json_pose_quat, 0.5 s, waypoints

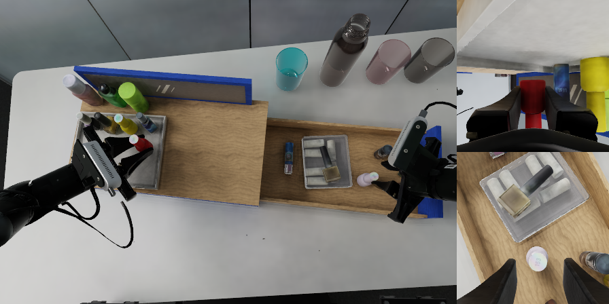R 283 -263 114, 24 37 -90, 84 -54 0, 37. L 356 209 158, 50 -75 -44, 83 55 1, 25. Camera 196 -1 780, 22 6 -97, -4 -100 -7
{"right": {"position": [0.283, -0.263, 0.114], "rotation": [0.108, -0.854, -0.469, -0.199], "gripper": 0.037}, "left": {"position": [0.356, 0.209, 0.158], "rotation": [0.469, 0.402, 0.746, -0.248], "gripper": 0.025}}

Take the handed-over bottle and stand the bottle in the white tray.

{"right": {"position": [0.287, -0.254, 0.078], "rotation": [0.106, -0.855, -0.469, -0.193], "gripper": 0.038}, "left": {"position": [0.357, 0.210, 0.135], "rotation": [0.470, 0.400, 0.747, -0.246], "gripper": 0.021}}
